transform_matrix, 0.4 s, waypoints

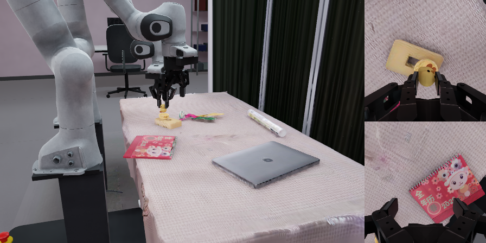R 349 -167 194, 0 0 -100, -83 -56 0, 85. L 357 102 97, 1 0 -100, -80 59 -1, 26. Camera 97 -1265 470, 24 92 -31, 97 -25 0
right matrix: 0.556 -0.831 0.001 0.349 -0.831 -0.556 0.004 -0.167 -0.003 -0.003 -1.000 0.194; gripper: 0.085
left matrix: -0.595 -0.804 0.005 0.357 -0.804 0.595 -0.003 0.102 -0.001 -0.006 -1.000 0.097; gripper: 0.026

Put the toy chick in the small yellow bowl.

right matrix: 0.555 -0.832 0.002 0.349 -0.832 -0.555 0.004 -0.167 -0.003 -0.004 -1.000 0.194
left matrix: -0.597 -0.802 0.000 0.359 -0.802 0.597 -0.002 0.101 0.001 -0.001 -1.000 0.077; gripper: 0.000
